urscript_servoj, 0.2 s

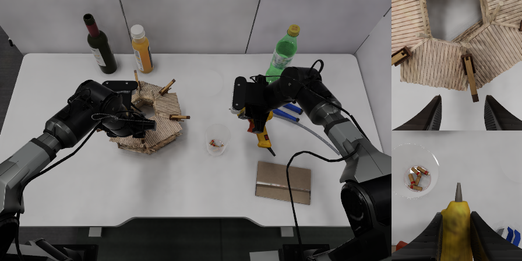R joints 16 103 -80 18 57 -77, 370 -134 170, 19 37 -91, 98 -11 16, 23. L joints -28 90 -72 2 64 -28, 300 149 182, 16 -8 -98, -6 -100 7, 40. Camera -5 -8 859, 42 0 -91, 1 -100 0
servoj([0.2811, 1.7992, -1.3883, 0.3197, 0.9997, -1.3524]) # right
rq_move(196) # right
servoj([-0.4969, 1.5701, -1.2605, 0.0411, 1.1239, -0.4866]) # left
rq_move(153) # left

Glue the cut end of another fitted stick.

rq_move(255) # right
servoj([-0.5254, 1.5788, -1.2919, 0.0508, 1.1584, -0.6303]) # left
rq_move(152) # left
